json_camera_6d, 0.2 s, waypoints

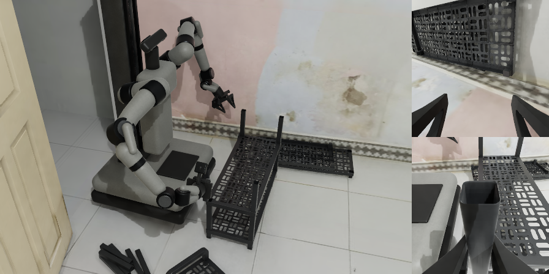R 0 177 1665, 32 -25 91, 94 20 -27, 22. L 129 -158 2300, 56 77 32, -78 34 53, 66. Camera 1451, 0 -83 -56
{"right": {"position": [0.000, 0.177, 1.665], "rotation": [0.117, -0.946, -0.302, 0.942, 0.202, -0.269], "gripper": 0.022}, "left": {"position": [0.129, -0.158, 2.300], "rotation": [-0.294, 0.544, -0.786, -0.776, 0.344, 0.528], "gripper": 0.066}}

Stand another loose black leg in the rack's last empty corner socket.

{"right": {"position": [0.008, 0.173, 1.677], "rotation": [0.107, -0.947, -0.302, 0.943, 0.193, -0.272], "gripper": 0.008}, "left": {"position": [0.129, -0.158, 2.300], "rotation": [-0.293, 0.542, -0.787, -0.785, 0.334, 0.522], "gripper": 0.066}}
